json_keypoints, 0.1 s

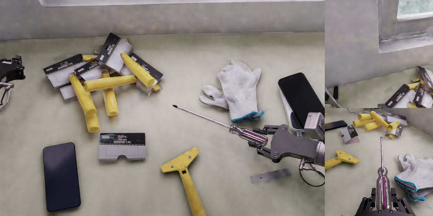R 373 -216 45, 43 82 -38, 89 -46 1, 29. L 569 339 141, 80 -19 -57, -24 -97 -1, 0. Camera 115 30 837, 41 -3 -91, -7 -100 0
{"right": {"points": [321.2, -313.9, 90.7, 351.2, -204.5, 44.5, 394.5, -227.1, 45.0]}, "left": {"points": [473.3, 361.9, 210.0, 566.4, 328.9, 141.2, 571.3, 348.3, 141.4]}}

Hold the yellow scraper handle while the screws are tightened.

{"right": {"points": [321.5, -315.4, 85.6, 364.3, -212.7, 39.5, 382.0, -222.0, 39.7]}, "left": {"points": [473.2, 361.9, 210.0, 566.4, 329.1, 141.2, 571.3, 348.6, 141.4]}}
